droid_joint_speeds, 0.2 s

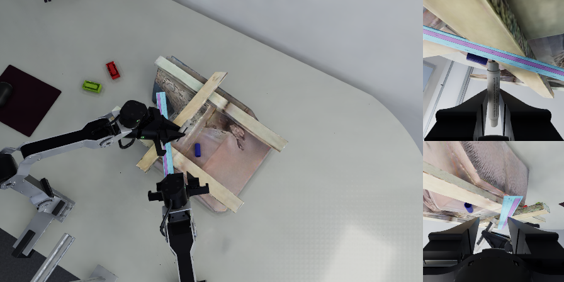R joints 42 68 53 -29 3 2, 268 -71 230, 58 44 -69, -61 79 -1, 47. L joints -31 96 69 -7 18 -6, 384 -7 232, 52 -68 -52, 67 70 -25, 15. Camera 119 -276 1290, 26 16 -95, 50 -86 -1

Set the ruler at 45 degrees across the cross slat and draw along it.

[-0.43, -0.43, -0.14, -0.31, -0.31, -0.27, 0.45, -0.12, 0.20, 0.45, -0.58, -0.31, -0.05, 1.00]
